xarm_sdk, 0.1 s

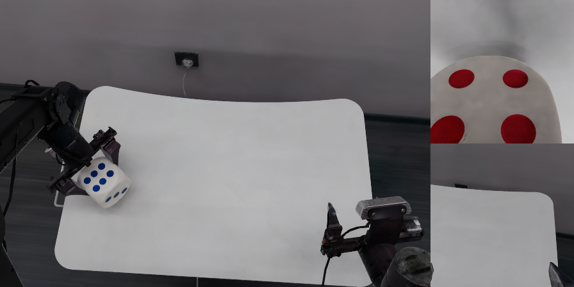R 264 -255 196, 89 16 -43, 18 -98 0, 87. L 321 249 91, -23 -27 -93, 78 -62 -1, 74. Camera 80 -4 899, 39 1 -92, 6 -100 1
right.set_servo_cartesian([263.9, -255.4, 196.0, 179.4, -64.5, 11.2])
right.set_gripper_position(846)
left.set_servo_cartesian([320.5, 248.6, 91.0, -179.2, 20.9, 52.0])
left.set_gripper_position(719)

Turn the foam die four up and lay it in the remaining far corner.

right.set_servo_cartesian([263.9, -255.4, 196.0, 179.6, -64.5, 11.1])
right.set_gripper_position(848)
left.set_servo_cartesian([320.4, 248.0, 95.9, -179.3, 20.8, 51.9])
left.set_gripper_position(329)
